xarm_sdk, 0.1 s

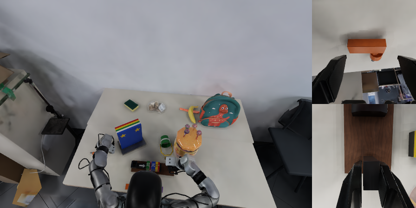R 254 -135 31, 0 42 -91, 100 -1 0, 14. L 321 354 30, -10 53 -84, -99 0 11, 67. Camera -78 -38 1030, 64 3 -77, 8 -100 3
right.set_servo_cartesian([254.0, -135.0, 31.2, 180.0, -24.9, 89.6])
right.set_gripper_position(147)
left.set_servo_cartesian([321.4, 354.0, 30.5, 172.2, 31.7, -93.9])
left.set_gripper_position(705)

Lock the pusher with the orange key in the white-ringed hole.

right.set_gripper_position(0)
left.set_servo_cartesian([324.9, 351.4, 22.8, 173.2, 31.0, -93.3])
left.set_gripper_position(714)
